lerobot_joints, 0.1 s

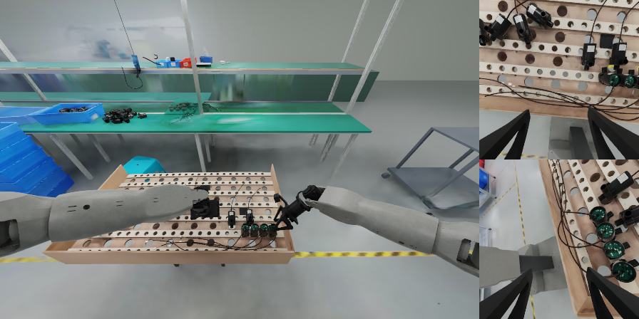R joints -57 -51 87 89 -55 -35 51, 507 -110 258, -23 68 -69, 84 -23 -50, 65. L joints 82 55 -111 -110 137 14 -59, 536 205 295, 31 4 -95, 10 -100 -1, 71. Torso joints -195. Base. Camera 157 59 927, 77 0 -64, 0 -100 0
{"right_j1.pos": -57.2, "right_j2.pos": -50.8, "right_j3.pos": 86.6, "right_j4.pos": 88.5, "right_j5.pos": -54.6, "right_j6.pos": -35.1, "right_j7.pos": 50.8, "right_grip.pos": 72, "left_j1.pos": 81.7, "left_j2.pos": 54.5, "left_j3.pos": -111.1, "left_j4.pos": -110.2, "left_j5.pos": 137.2, "left_j6.pos": 13.6, "left_j7.pos": -59.2, "left_grip.pos": 79, "t1.pos": -194.9, "forward.pos": 0.0, "left.pos": 0.0, "turn_left.pos": 0.0}

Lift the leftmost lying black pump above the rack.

{"right_j1.pos": -57.2, "right_j2.pos": -50.8, "right_j3.pos": 86.6, "right_j4.pos": 88.5, "right_j5.pos": -54.6, "right_j6.pos": -35.1, "right_j7.pos": 50.8, "right_grip.pos": 73, "left_j1.pos": 81.7, "left_j2.pos": 54.5, "left_j3.pos": -111.1, "left_j4.pos": -110.2, "left_j5.pos": 137.2, "left_j6.pos": 13.6, "left_j7.pos": -59.2, "left_grip.pos": 81, "t1.pos": -194.9, "forward.pos": 9.1, "left.pos": -4.6, "turn_left.pos": 0.0}
